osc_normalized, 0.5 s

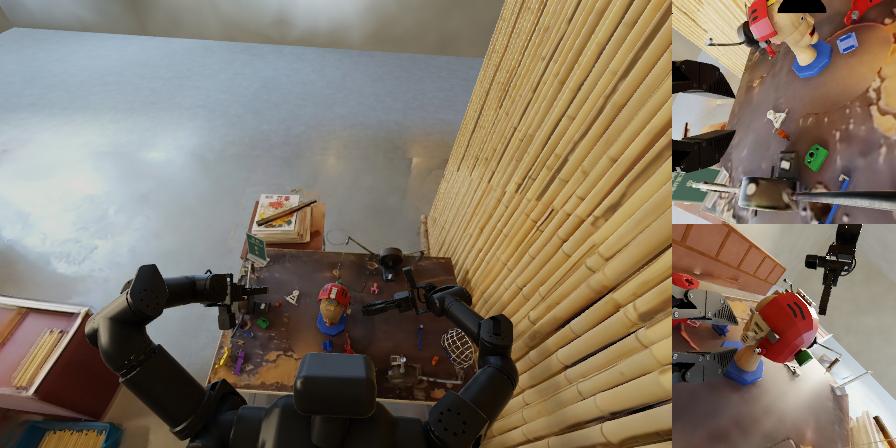R 466 -115 120, -13 93 -33, 70 -15 -70, 30. L 486 278 200, 51 -45 -73, 16 89 -43, 42. Camera -99 -3 1261, 66 1 -75, 5 -100 2

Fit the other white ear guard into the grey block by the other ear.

[0.000, 0.000, 0.000, 0.000, 0.000, 0.000, 0.44, 0.229, -0.215, -0.297, 0.371, -0.152, -0.333, 0.21]
